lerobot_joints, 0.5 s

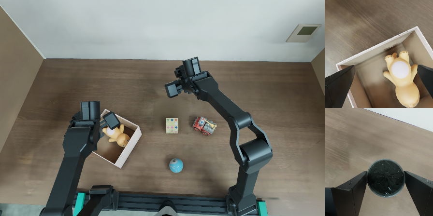R joints 22 115 90 -24 -1 -1, 492 -40 135, 59 26 -76, 40 -91 0, 47. L joints 3 63 49 -50 -16 -30, 253 306 155, 41 30 -86, 61 -80 1, 85. Camera 10 21 832, 45 3 -89, 3 -100 -2
{"right_j1.pos": 22.2, "right_j2.pos": 114.9, "right_j3.pos": 89.6, "right_j4.pos": -24.4, "right_j5.pos": -1.0, "right_j6.pos": -1.2, "right_grip.pos": 55, "left_j1.pos": 3.1, "left_j2.pos": 63.2, "left_j3.pos": 48.9, "left_j4.pos": -49.5, "left_j5.pos": -16.2, "left_j6.pos": -30.5, "left_grip.pos": 99}

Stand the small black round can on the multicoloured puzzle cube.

{"right_j1.pos": 27.1, "right_j2.pos": 110.8, "right_j3.pos": 81.6, "right_j4.pos": -21.6, "right_j5.pos": 2.7, "right_j6.pos": 3.9, "right_grip.pos": 3, "left_j1.pos": 3.1, "left_j2.pos": 63.2, "left_j3.pos": 48.9, "left_j4.pos": -49.5, "left_j5.pos": -16.2, "left_j6.pos": -30.5, "left_grip.pos": 100}
